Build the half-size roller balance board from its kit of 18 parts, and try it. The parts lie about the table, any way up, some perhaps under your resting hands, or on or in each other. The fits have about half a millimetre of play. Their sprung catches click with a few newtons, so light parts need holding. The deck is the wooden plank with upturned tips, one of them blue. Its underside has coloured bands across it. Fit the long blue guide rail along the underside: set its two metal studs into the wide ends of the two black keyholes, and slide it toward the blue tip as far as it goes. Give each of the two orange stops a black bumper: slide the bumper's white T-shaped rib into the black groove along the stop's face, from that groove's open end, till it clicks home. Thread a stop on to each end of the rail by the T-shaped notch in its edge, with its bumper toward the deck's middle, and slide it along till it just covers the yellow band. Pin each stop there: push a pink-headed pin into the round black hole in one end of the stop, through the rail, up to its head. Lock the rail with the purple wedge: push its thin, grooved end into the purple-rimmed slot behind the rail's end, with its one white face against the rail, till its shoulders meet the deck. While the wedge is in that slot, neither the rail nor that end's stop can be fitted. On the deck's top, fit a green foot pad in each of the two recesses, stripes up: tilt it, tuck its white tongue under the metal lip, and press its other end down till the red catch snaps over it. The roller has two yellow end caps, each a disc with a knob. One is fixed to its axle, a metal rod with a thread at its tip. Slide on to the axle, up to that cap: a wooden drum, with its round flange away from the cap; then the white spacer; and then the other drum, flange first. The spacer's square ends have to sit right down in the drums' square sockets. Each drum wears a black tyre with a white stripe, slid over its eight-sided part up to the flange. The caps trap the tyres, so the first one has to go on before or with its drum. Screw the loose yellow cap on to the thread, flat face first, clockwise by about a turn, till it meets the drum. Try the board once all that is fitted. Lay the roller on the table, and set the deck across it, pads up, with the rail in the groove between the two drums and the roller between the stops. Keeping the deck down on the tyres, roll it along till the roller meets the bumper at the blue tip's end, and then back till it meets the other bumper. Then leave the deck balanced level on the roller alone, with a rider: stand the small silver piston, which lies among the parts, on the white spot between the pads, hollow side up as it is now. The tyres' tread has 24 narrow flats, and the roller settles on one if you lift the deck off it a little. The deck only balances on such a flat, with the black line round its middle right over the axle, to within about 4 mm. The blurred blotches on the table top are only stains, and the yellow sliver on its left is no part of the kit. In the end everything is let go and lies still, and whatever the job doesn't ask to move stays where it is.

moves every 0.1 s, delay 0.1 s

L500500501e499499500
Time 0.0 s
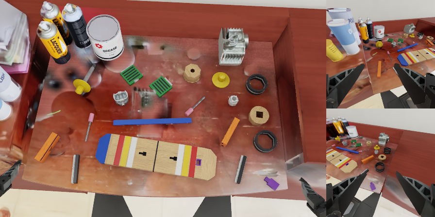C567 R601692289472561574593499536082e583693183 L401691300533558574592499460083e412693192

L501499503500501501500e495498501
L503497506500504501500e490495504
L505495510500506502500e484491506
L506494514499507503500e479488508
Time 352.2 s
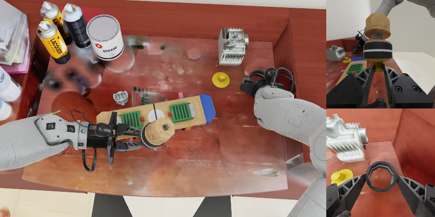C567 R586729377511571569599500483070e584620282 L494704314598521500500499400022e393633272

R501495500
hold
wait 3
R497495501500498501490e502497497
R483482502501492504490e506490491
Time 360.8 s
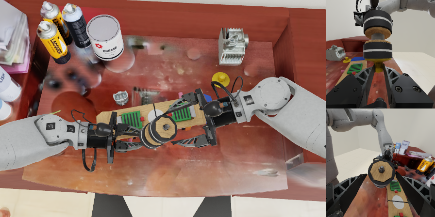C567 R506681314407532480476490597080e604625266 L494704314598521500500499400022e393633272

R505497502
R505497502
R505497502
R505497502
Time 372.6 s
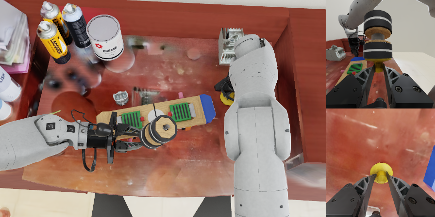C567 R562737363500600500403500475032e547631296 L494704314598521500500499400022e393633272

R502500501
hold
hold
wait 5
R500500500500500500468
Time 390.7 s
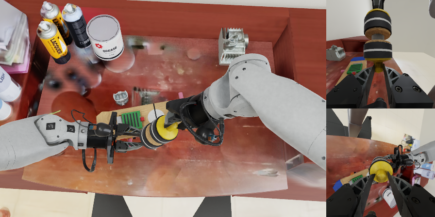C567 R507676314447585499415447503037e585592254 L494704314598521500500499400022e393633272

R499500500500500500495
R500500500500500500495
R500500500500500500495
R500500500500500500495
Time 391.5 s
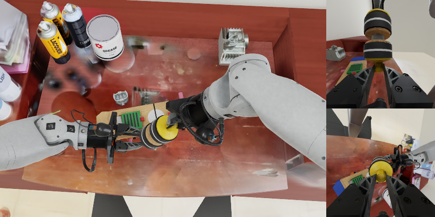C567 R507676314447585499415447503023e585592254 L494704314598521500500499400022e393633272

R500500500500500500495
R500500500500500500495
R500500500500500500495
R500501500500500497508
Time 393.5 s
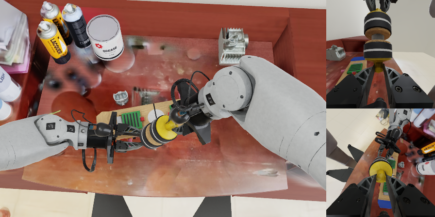C567 R507676314451587499466482592022e572584251 L494704314598521500500499400022e393633272

R501501500487523499500
R501501500487523499500
R501501499487523498500e502501501
R501501499487523498500e503501501
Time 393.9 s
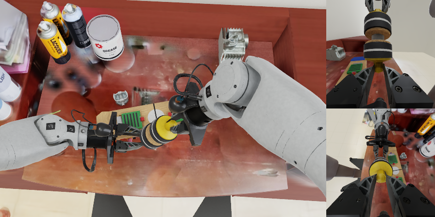C567 R507676314451587499501502600022e570583251 L494704314598521500500499400022e393633272

R499500500487523500500
R499500500487523500500
R500501499487523499500
R501501499492513499500
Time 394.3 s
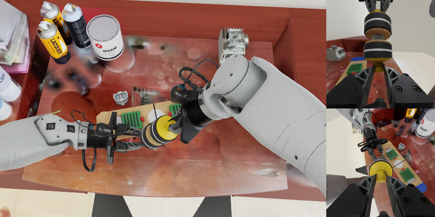C567 R507676314451587499536521591023e570583251 L494704314598521500500499400022e393633272

R501501499498503499500
hold
hold
hold
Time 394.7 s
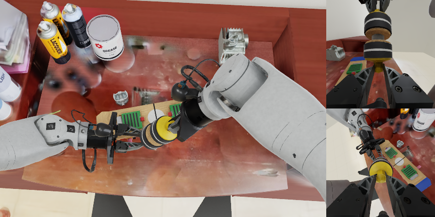C567 R507676314451587499542525587023e569582251 L494704314598521500500499400022e393633272

R500500500504493500500
R500500500507486500500
R500500500508485501500
R499500500508485501500
R500500499505491501521
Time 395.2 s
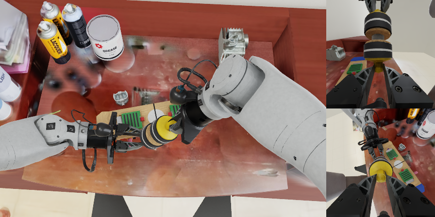C567 R507677314452588499522514596022e570583251 L494704314598521500500499400022e393633272

R499500499501498501521e506503501
R500500500500500500512
hold
hold
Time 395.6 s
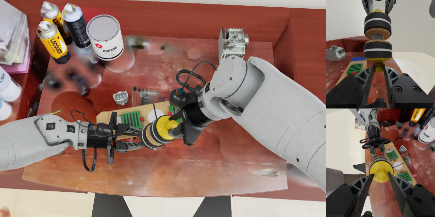C567 R507677314452587499521513597042e571583251 L494704314598521500500499400022e393633272

hold
hold
R502495501500500501534
R505489501500500501534
R507486501500500500520
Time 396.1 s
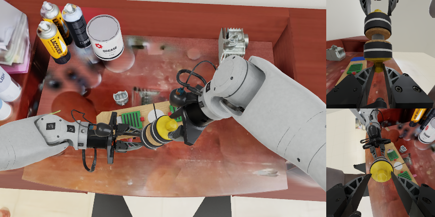C567 R508676314451587498520513597065e572583251 L494704314598521500500499400022e393633272

R508486502
R508486502
R507486502
R504492502
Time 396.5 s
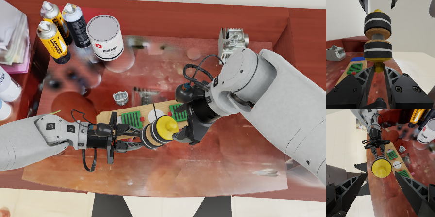C567 R511670314451587498520514597076e573583248 L494704314598521500500499400022e393633272

R502497501
hold
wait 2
R508505503501501499500e502501500
R530521511503502495500e504503503
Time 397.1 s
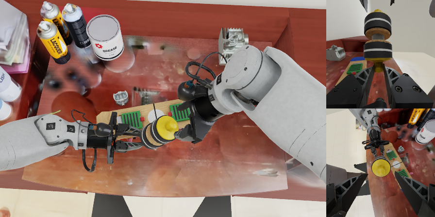C567 R512670314452588499521512597076e574583248 L494704314598521500500499400022e393633272

R557540517504502490500e507505507
R578554515502503487500e510508510
R588561507501502486500e512510512
R589561495500501486500e513510511
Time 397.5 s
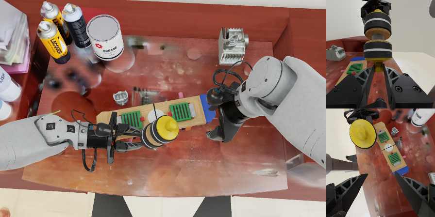C567 R538686320466594504523504597076e577585249 L494704314598521500500499400022e393633272

R579554484498500488500e511509509
R562542481497499491500e509508507
R538525485497499494500e506505505
R514510493e502502503
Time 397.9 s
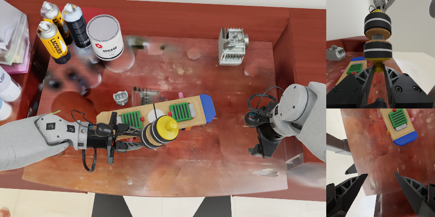C567 R567706314482598502522502597076e581588252 L494704314598521500500499400022e393633272

R501503499
hold
hold
hold
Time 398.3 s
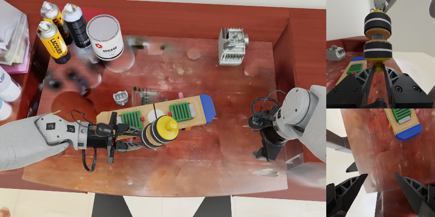C567 R569707313483599501522503597076e581589253 L494704314598521500500499400022e394633273

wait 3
L501501499502502501490e502500503
L505506495505509504490e508497510
L509512490509517509490e517493520
L512519487513525514490e526489528
L512524486516531517490e535487534
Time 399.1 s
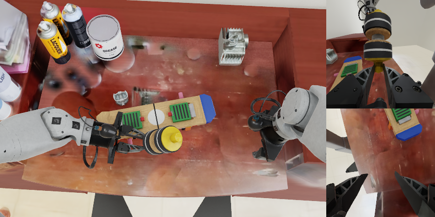C567 R569707313483599501522503597076e581589253 L496708310594531485482508402022e399631278

L510527489519535519490e544487536
L507530493520539521490e551488536
L506529501521540521490e557490534
L507527510521540521490e561492529
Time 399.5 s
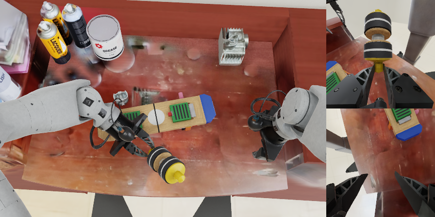C567 R569707313483599501522503597076e581589253 L498720306564563456431521431022e417627290

L508523516520538520490e562495523
L512517520519534518490e560497517
L515512522518530516490e554499511
L516507520515525512490e546500506
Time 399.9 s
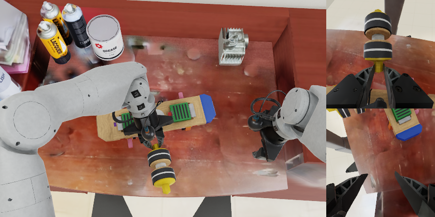C567 R569707313483599501522503597076e581589253 L500729313517589457402510482022e440624298

L515503515511518508490e534501503
L510502510507510505490e521501501
L506501504502503502490e509501501
hold
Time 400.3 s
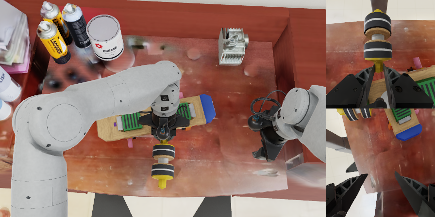C567 R569707313483599501522503597076e581589253 L505730319499595469400501505022e453624299

hold
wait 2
L500503500
L500506500
L500508500
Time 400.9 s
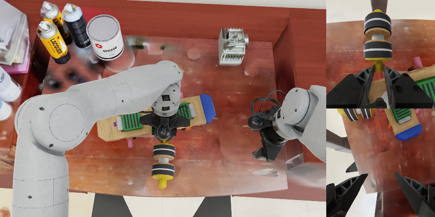C567 R569707313483599501522503597076e581589253 L505731319499595468400501505022e453625299

L500508500
L499505500500500500514
L500502500500500500512
L500501501501500500509
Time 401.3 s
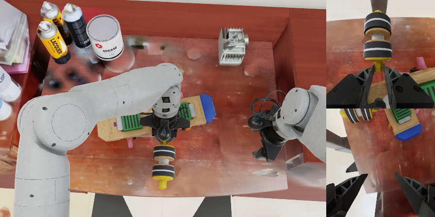C567 R569707313483599501522503597076e581589253 L505733319499595468400501505032e454626300

hold
hold
hold
L499495502500500500540
